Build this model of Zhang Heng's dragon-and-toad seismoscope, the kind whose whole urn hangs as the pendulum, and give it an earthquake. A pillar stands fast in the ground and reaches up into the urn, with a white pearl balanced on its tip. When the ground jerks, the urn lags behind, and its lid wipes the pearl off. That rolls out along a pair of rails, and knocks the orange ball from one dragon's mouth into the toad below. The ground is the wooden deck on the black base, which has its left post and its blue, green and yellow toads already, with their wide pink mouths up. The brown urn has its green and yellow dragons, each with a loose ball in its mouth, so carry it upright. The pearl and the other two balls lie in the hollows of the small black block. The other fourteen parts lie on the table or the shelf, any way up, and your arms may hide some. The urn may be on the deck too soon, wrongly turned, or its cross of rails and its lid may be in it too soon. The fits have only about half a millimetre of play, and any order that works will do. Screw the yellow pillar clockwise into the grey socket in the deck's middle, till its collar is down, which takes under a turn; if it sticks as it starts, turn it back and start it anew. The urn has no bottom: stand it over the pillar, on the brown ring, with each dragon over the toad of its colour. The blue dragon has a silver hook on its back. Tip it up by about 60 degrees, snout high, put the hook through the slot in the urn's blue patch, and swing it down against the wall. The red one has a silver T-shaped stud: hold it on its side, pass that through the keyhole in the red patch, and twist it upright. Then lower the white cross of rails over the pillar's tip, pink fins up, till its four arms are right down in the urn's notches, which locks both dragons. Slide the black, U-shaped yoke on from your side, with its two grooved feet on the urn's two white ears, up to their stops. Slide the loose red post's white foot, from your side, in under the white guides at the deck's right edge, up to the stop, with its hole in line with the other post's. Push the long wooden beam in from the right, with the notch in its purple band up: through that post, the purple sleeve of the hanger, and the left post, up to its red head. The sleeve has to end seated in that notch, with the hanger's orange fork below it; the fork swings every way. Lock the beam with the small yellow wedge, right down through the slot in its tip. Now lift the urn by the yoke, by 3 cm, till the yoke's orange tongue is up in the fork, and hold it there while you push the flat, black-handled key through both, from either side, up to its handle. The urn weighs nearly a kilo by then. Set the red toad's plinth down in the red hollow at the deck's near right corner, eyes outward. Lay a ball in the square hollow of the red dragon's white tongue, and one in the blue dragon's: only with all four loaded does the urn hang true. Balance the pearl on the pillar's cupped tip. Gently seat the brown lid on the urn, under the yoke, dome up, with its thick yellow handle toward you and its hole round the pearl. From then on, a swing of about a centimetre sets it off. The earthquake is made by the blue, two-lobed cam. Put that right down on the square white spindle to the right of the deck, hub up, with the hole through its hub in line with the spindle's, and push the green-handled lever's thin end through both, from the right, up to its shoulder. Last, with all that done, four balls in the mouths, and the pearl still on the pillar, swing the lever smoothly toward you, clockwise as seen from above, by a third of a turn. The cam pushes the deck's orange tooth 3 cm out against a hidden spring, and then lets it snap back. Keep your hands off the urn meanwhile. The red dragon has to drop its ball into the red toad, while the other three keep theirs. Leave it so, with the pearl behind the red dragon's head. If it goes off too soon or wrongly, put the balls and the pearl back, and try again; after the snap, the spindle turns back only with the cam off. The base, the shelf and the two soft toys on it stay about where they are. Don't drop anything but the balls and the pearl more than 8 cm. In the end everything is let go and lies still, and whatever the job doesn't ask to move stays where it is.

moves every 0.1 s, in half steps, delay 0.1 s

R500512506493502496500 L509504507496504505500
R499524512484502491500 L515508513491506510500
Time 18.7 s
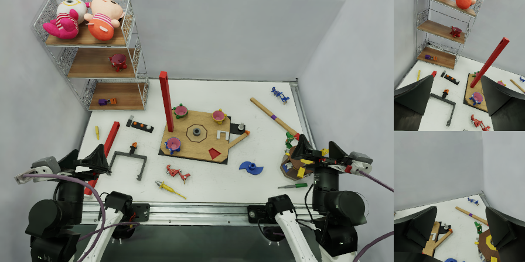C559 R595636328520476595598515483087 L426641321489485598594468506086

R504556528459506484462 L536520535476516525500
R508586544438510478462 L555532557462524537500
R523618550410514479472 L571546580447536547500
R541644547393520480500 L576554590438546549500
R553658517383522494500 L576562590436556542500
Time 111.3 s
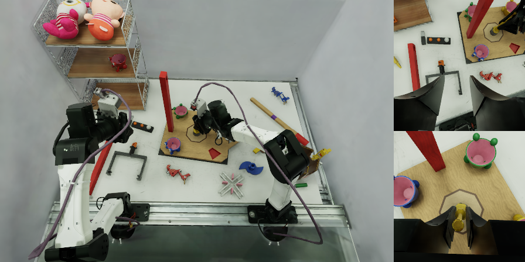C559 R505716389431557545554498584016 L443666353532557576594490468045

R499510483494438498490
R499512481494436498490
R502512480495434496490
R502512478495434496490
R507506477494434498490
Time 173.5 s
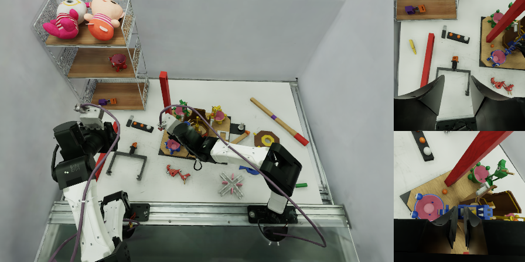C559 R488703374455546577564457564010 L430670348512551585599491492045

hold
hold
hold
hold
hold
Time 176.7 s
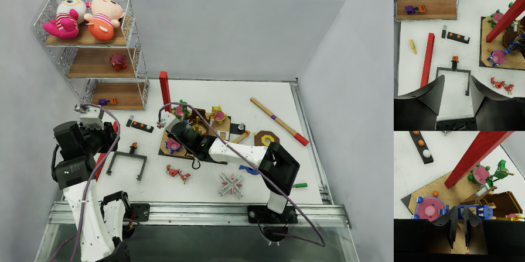C559 R487702375457547577566459562010 L430670348512551585599491492045

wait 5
R500498500
R501498502
R503498503
R505498505
R507498506
R508498508
R510498509
R510498509
R510498509
R510498509
R512498510
R510498509
R510498509
R510496509
R510496509
R509498507
R505498504
R502496499
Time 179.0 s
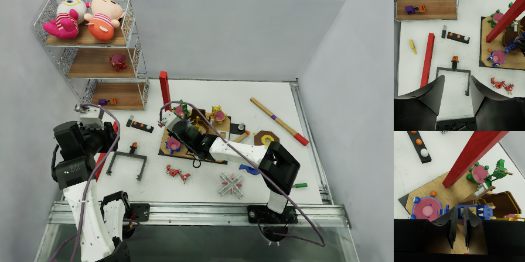C559 R488703377457547577566459563010 L430670348512551585599491492045

R499494498
R499492498
R498492499
R500492500
R498494499
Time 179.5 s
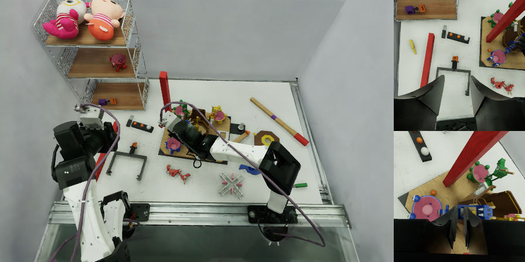C559 R488703376456547576566459563010 L430670348512551585599491492045

R500496500
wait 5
R502500501500502500491
hold
R504500501
R504500499
R506500500
R506498500
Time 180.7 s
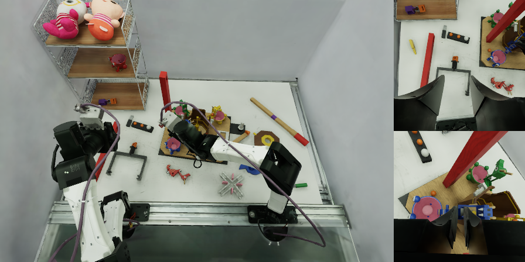C559 R489702376456547577566459563010 L430670348512551585599491492045

R506496502500504500491
R506496502
R508498502
R508498502
R508498502
R508500502
R508500502
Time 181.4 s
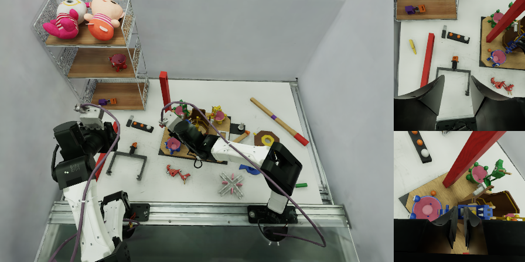C559 R489702376456546577566459563010 L430670348512551585599491492045

R508502502
R508502502
R506502502
R506502502
R506502502
R506502502
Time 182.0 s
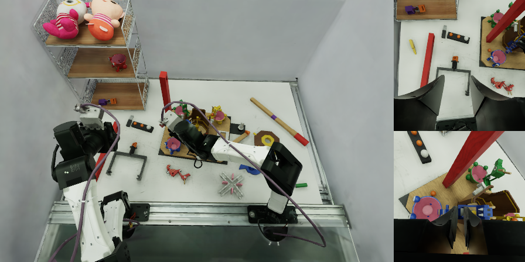C559 R489702376456546577567460562010 L430670348512551585599491492045

R506502502
R506502502
R504502501
R504502501
R504502501
R504502501
R503502503
R503502503
hold
R501500504
R501500504
R498500506
R496500507
R494498507
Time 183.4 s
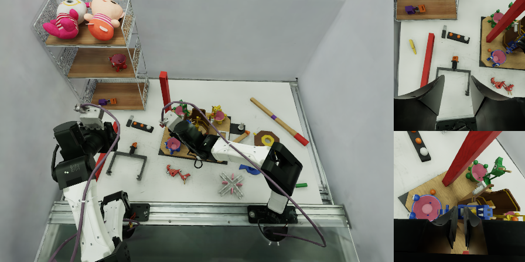C559 R490702376457547577567459562010 L430670348512551585599491492045

R493498509
R492498508
R492498508
R492498508
R492498508
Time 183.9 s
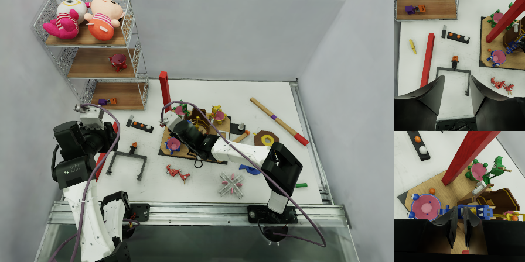C559 R490702376457548577567459562010 L430670348512551585599491492045

R492498508
R492498508
R492502506
R495504505
R495504503
R496504501
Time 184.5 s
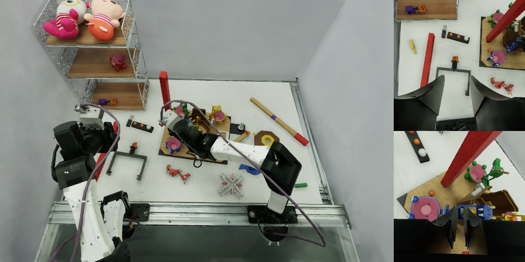C559 R489701377458547577567459562010 L430670348512551585599491492045

R496504501
R496504501
hold
hold
hold
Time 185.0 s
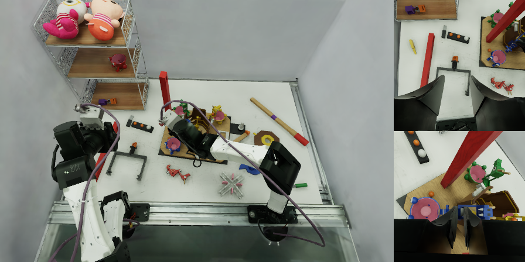C559 R489702377458547578567459561010 L430670348512551585599491492045

R497498495
R497498495
R497498495
R497498495
R499498496
R501498496
R502500494
R504500495
R505500495
R508500494
R508500494
R510498494500496500491
R510496494
